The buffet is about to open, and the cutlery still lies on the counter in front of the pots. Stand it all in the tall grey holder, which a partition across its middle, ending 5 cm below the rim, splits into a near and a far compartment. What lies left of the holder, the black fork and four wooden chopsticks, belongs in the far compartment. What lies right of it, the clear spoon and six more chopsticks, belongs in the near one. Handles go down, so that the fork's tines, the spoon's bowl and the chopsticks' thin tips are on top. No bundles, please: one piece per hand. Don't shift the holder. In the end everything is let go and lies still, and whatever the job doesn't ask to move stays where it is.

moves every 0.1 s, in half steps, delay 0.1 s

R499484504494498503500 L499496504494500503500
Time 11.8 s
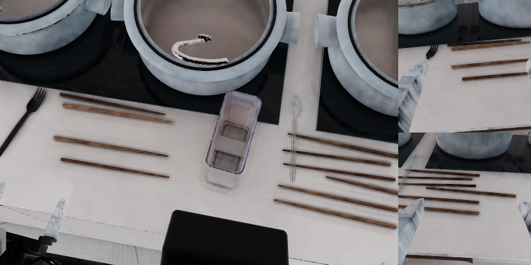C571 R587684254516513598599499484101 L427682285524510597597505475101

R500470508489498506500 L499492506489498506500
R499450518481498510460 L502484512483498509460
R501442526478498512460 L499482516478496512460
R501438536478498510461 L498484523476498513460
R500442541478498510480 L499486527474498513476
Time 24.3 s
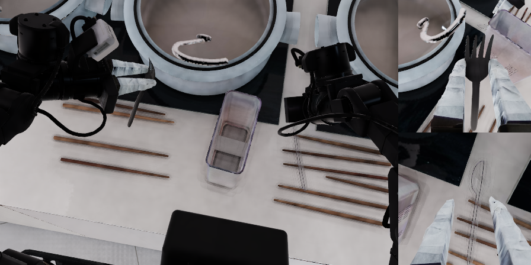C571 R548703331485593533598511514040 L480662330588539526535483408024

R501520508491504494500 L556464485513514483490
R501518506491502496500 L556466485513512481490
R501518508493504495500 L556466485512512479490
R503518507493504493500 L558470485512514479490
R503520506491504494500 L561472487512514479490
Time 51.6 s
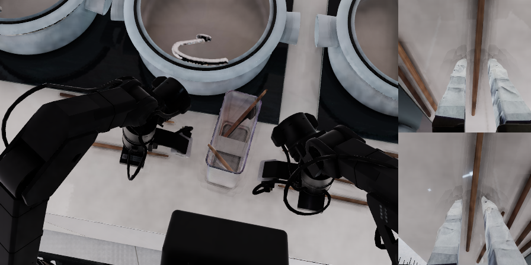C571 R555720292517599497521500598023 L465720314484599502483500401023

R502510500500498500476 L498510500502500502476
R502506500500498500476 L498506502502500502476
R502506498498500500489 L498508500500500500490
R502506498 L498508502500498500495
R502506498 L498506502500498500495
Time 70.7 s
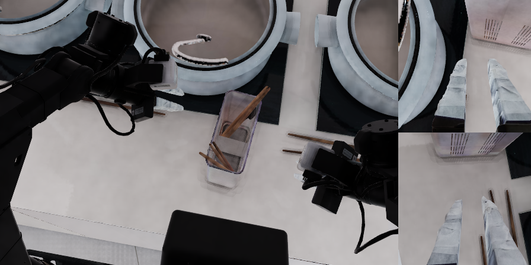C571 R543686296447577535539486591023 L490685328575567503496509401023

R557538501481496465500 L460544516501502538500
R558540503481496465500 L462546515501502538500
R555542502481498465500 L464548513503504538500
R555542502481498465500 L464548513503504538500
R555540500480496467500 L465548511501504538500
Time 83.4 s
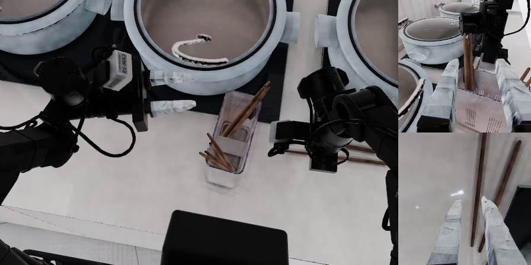C571 R556710310501600503514497599023 L497653320600496509509498400039

R506512509497500494500
R507512507497500494500
R507512505497500493500
R507510507497500493500
R503506504
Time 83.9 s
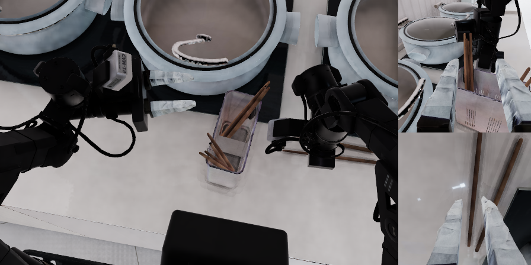C571 R557713312508600500513499599023 L497653320600496509509498400039

hold
hold
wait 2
R504512501
R509526502
R506536501
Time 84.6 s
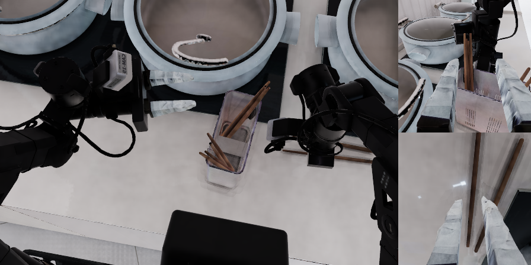C571 R558714312508600500513499599023 L497653320600496509509498400039

R504542499
R502534498
R502524498
R502510500500498500476
R502506502500498502476
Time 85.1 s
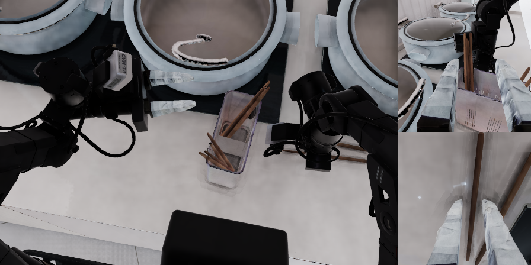C571 R558721312508600499513500599017 L497653320600496509509498400039

R502506500500500500489
R502506500
R502506498
R502506498
R500484498499500506496
R500462498500500512496
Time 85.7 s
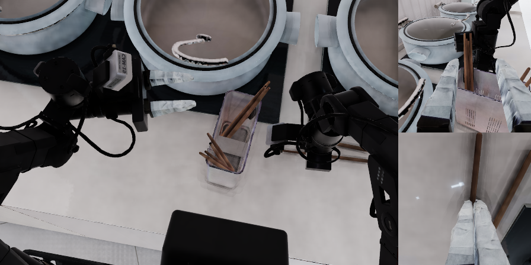C571 R558721312508600500512499599004 L497653320600496509509498400039

R491438494506502521496
R478424492515504526496
R471410485520506531496
R466408482519506535496
R466404482519506537496
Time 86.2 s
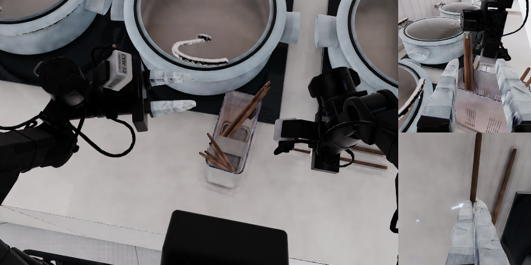C571 R552705309483598507516495599004 L497653320600496509509498400039

R466402484519508535496
R465400486519510535496
R461398489519508535496
R459398489516508534496
R457400490516508534496
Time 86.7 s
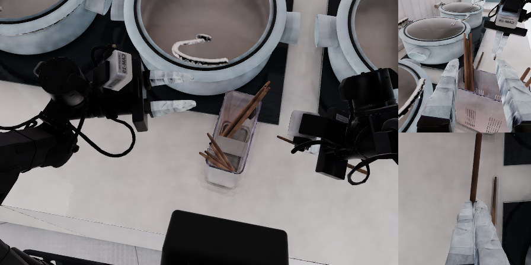C571 R544684306458588520526490596004 L497653320600496509509498400039

R456400492516508534496
R456400492516508534496
R454400492516508534496
R454400492516508534496
R454402492517508535496
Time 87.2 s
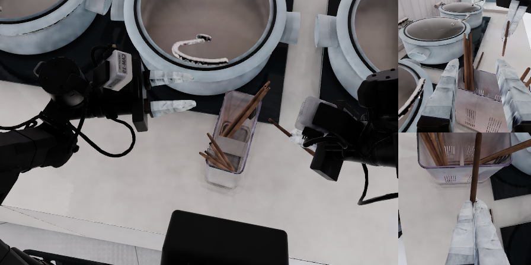C571 R533662304437570534538490592004 L497653320600496509509498400039

R454404492517508535496
R455412490516508534496
R455420488516506534496
R457432488517506535496
R457440488517508535496
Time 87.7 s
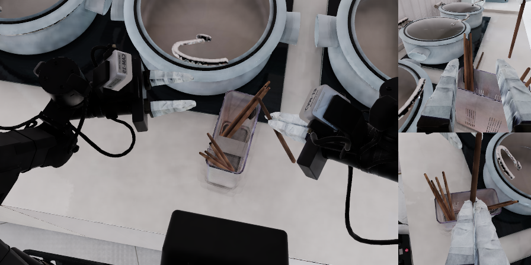C571 R522641304423543547549493587004 L497653320600496509509498400039

R463456487517508535496
R467466486519506537496
R477480488516504530496
R482488489513504524496
R490492492507502515496
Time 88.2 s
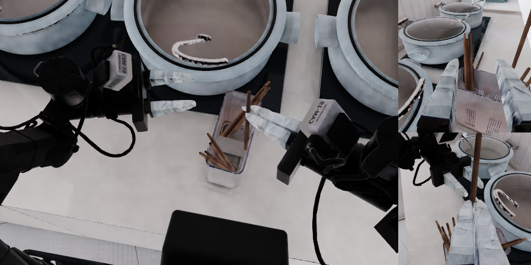C571 R514633303418513556556497583004 L497653320600496509509498400039

R496494491503500506496
R501490494
R503488493
R503488495
R503488495
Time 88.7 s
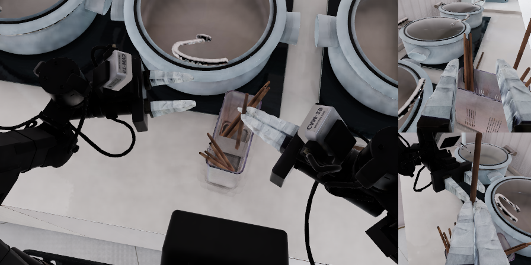C571 R513633303418509557557498582004 L497653320600496509509498400039

R501490496
R500494498
hold
hold
hold
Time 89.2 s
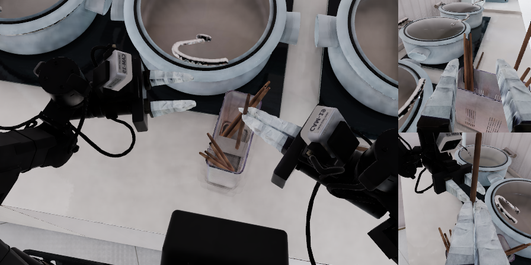C571 R513632302418508557557498582004 L497653320600496509509498400039

hold
R498526500502500502496
R494552501505498503496
R492580500502498498496
R493588503497500493496
R493588503496500489496
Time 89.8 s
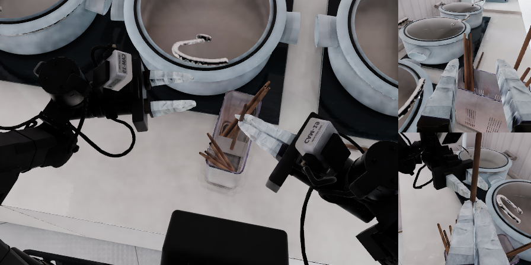C571 R512640302418505557557496582004 L497653320600496509509498400039

R493582503498500490496
R493582503498502490496
R493586503498502490496
R490584502496500491496
R490584502496500489496
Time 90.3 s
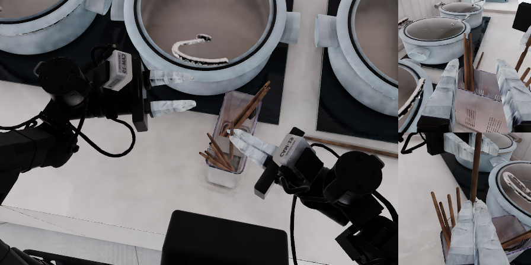C571 R510658303419510558557492582004 L497653320600496509509498400039

R490580500498500490496
R492578500498500490496
R494562499497500493496
R496544499
R498520498500500498514
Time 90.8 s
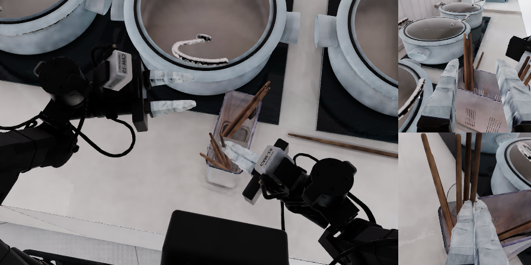C571 R508675303420516558557490582004 L497653320600496509509498400039

R500510498502500498512
R500506500502500498508
R500506500
R500506500
R500506500
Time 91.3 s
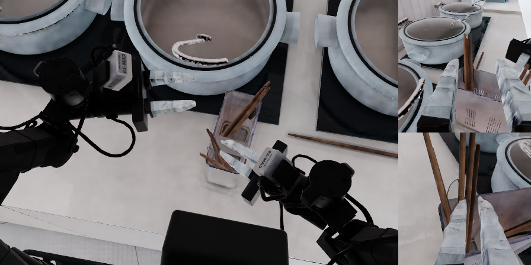C571 R508675303420516558557489582015 L497653320600496509509498400039

R514496487
R528484476
R542480486494498491500
R547486501490496479500
R554488514487498472500
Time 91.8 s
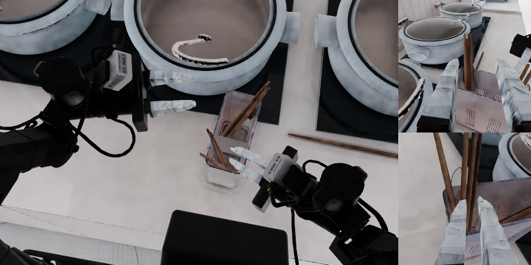C571 R513675300420524556555489583015 L497653320600496509509498400039

R554486516486496470500
R556490518486496470508
R559496519486498470508
R558506518484498470505
R558512518484496470500
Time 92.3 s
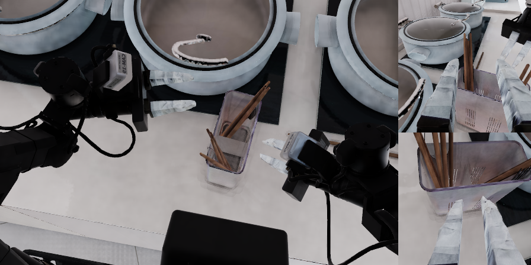C571 R527676303429553547547485587022 L497653320600496509509498400039

R558524518482496471500
R558532518480498471500
R556536518482498471500
R556538518482496471500
R554540516482496471500
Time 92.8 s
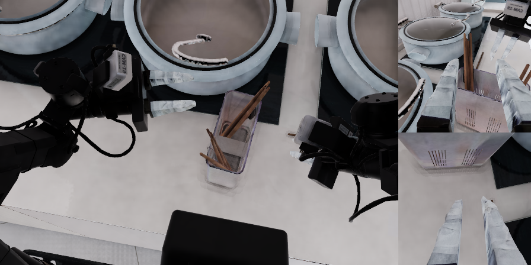C571 R541684306445576535539487591023 L497653320600496509509498400039

R550542519482498471500
R544542518482496471500
R538544519482496469500
R531544523484496468500
R525542524484494468500
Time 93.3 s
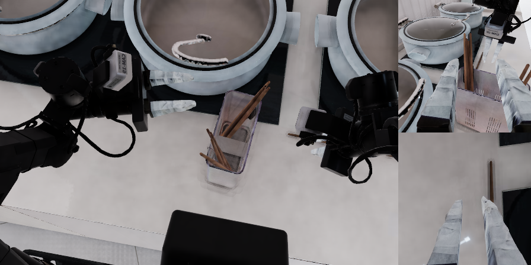C571 R553696310468593520532491594023 L497653320600496509509498400039

R519540523484494468500
R515540524484494466500
R510538522484492466500
R508532521484492470500
R503520516490496481500
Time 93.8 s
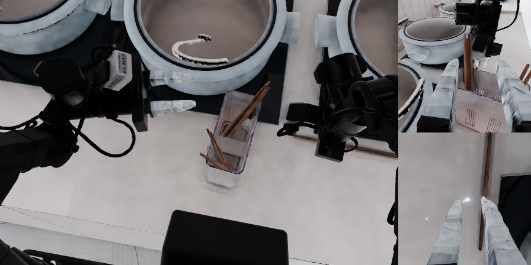C571 R558706315497600505525496597023 L497653320600496509509498400039

R505514515495498487500
R508512513496498489500
R506510511496498491500
R506512509496498491500
R505510507496498491500
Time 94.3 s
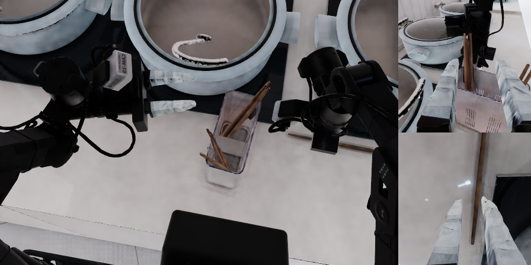C571 R560711318509600499523498597023 L497653320600496509509498400039

R505510507497498493500
R506510509497498493500
R503508507497498493500
R501504504
hold
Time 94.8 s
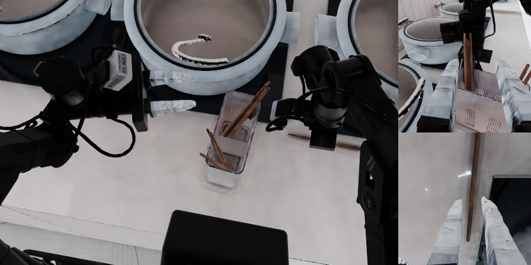C571 R561713320517599496521500598023 L497653320600496509509498400039

hold
hold
R504510499
R506524497500498502500
R505536495
R505538495
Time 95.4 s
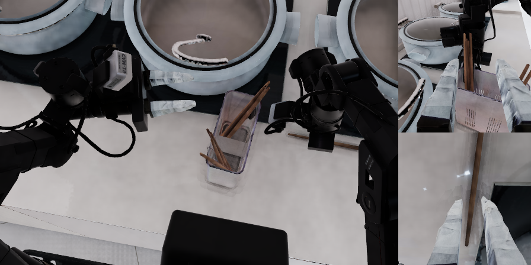C571 R562717320516599497520500598023 L497653320600496509509498400039

R504528497
R502518500
R502508500500500500476
R502506502500502500476
R502506498500502500490
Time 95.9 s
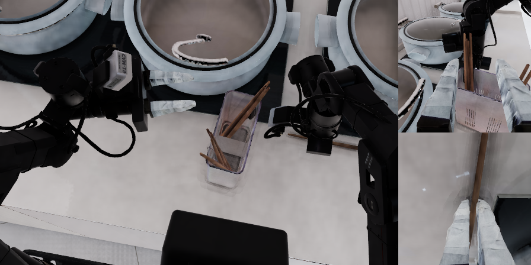C571 R562721320517599497520499598007 L497653320600496509509498400039

R502506500500500500495
R502506500498500500495
R502506500498502500495
R500484500501500506495
R500460500502500512495
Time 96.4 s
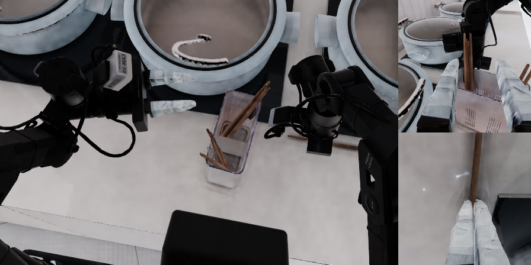C571 R562721320516599497520499598005 L497653320600496509509498400039

R493436493506504521495
R486416492513506526495
R483400487516508532495
R482398481517508535495
R482394479517510535495
